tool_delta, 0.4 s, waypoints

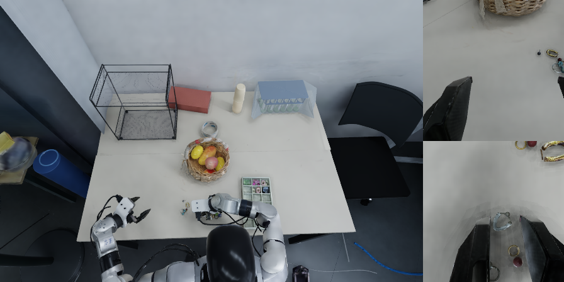R -31 1043 213, -50 86 -7, -13 1 99, 21. L -257 911 215, 58 50 64, 74 -1 -67, 63. Camera 1056, 1 88 48, 100 -1 0

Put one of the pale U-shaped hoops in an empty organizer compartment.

R498499501500499500479 L500500500500500500501
